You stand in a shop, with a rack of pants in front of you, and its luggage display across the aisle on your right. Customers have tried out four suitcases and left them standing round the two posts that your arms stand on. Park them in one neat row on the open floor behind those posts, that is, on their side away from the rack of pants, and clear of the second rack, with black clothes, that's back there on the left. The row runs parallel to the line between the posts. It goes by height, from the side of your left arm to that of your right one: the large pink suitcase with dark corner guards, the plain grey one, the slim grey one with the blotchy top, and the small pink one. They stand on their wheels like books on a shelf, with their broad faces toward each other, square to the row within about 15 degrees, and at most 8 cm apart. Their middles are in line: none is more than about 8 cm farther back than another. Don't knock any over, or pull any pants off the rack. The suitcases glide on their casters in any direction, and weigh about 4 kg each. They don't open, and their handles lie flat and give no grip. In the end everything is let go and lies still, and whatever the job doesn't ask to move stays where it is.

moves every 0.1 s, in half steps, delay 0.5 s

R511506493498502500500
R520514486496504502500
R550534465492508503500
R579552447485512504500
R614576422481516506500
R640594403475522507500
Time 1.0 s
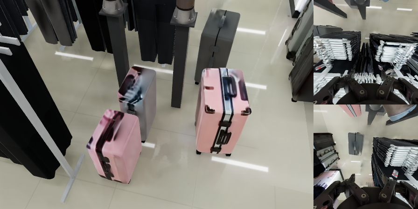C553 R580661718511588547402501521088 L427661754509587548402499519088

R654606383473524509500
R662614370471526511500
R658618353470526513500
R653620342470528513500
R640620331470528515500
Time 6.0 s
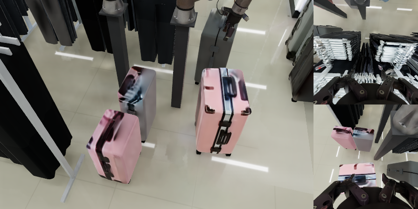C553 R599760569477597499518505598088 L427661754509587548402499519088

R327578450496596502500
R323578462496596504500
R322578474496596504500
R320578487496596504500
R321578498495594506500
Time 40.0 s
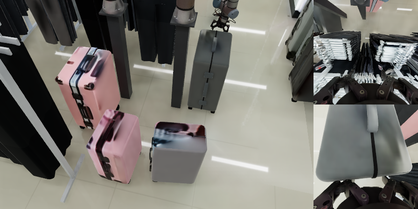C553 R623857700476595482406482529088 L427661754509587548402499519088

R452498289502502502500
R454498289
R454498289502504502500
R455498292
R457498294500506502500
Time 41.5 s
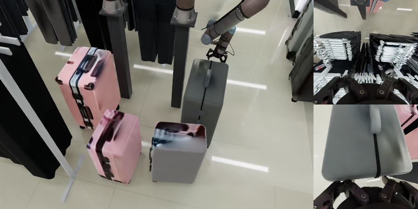C553 R605857610474595484407480532088 L427661754509587548402499519088

R495500471
R498500482
R499500488
R501500492
R501500494
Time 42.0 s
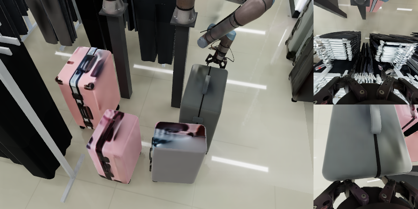C553 R602856596474595485408480533088 L427661754509587548402499519088

R500500496
hold
hold
hold
hold
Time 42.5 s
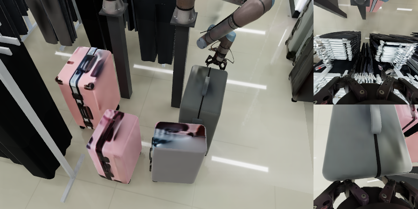C553 R601856594474595485408480533088 L427661754509587548402499519088

hold
R502486504
R503470510500502500500
R510430517500506500500
R515394524500508500500
R520360502498520498500
R522336480498530496500
R529340441497552494500
R535352409495570491500
R542390382493586491500
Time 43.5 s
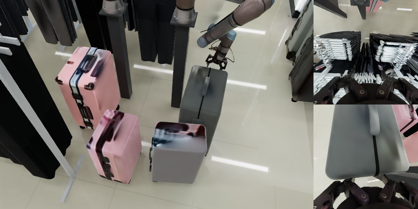C553 R602853594474595485408480534088 L427661754509587548402499519088

R546422364491598491500
R551450351489604491500
R554468345489608493500
R554476341487610492500
R555480339487610494500
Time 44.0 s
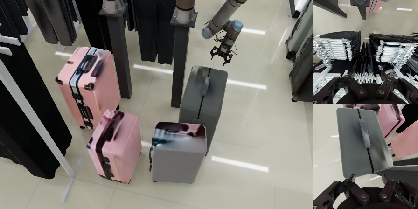C553 R606831588473596489416483552088 L427661754509587548402499519088

R555478339486610496500
R557476339486610496500
R551474351486602498500
R548472363488596501500
R539474392490576501500
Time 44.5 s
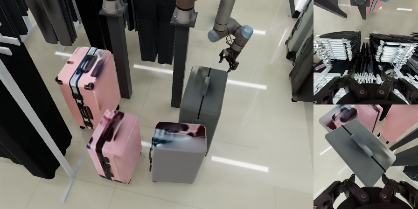C553 R614824567474597498455490589088 L427661754509587548402499519088

R530478417492558501500
R520484446496538502500
R512490467498522500500
R506494483498512500500
R503496492
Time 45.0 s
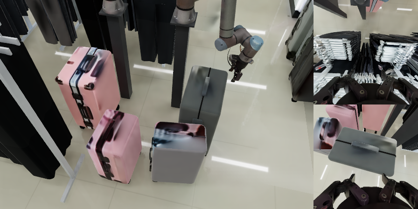C553 R622821543476597505508497600088 L427661754509587548402499519088

hold
hold
hold
R502512498
R500528498
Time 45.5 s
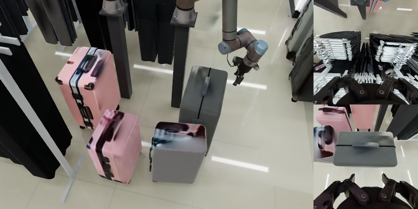C553 R625819535477597507528500596088 L427661754509587548402499519088

R499568494
R497608494
R495638493
R495658493
R494658497
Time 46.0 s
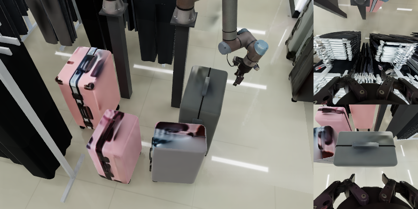C553 R625818535477597507529500596088 L427661754509587548402499519088

R492652501
R481630506
R473612511
R460582514
R452558517
